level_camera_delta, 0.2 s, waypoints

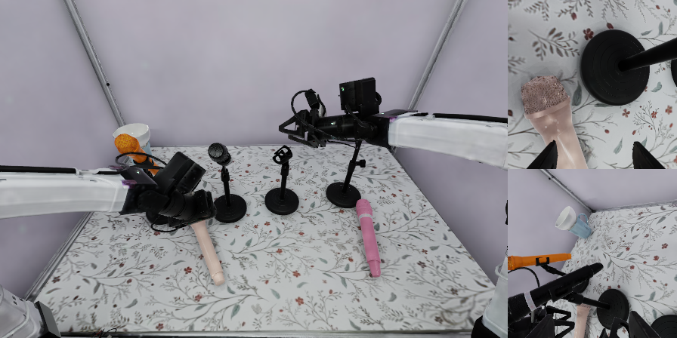R 90 323 541, -84 34 42, 53 70 48, 60. L -145 489 398, 23 84 48, 94 -32 11, 60. Camera 579, -1 64 77, 100 1 0

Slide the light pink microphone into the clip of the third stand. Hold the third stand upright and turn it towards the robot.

R521480474535491499499 L486490483493476506499
